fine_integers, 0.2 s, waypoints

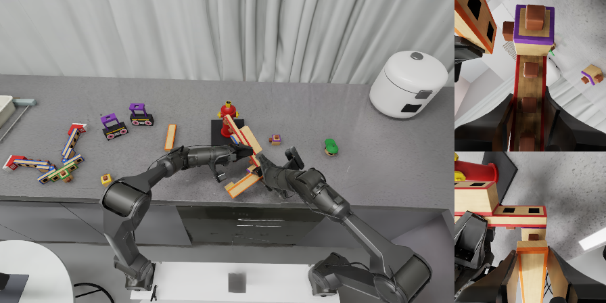R 258 -86 135, 51 44 -74, -50 -55 -67, 31. L 341 -48 138, 21 -97 -11, 64 22 -74, 31. Camera -145 11 870, 55 1 -83, 3 -100 0
25822,-8554,13473,-22728,9203,-4337,3065,34099,-4847,13797,5090,19123,-15731,3122

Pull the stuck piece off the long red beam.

26003,-8209,12449,-22622,9423,-4206,0,34056,-4848,14000,4978,19039,-15867,0
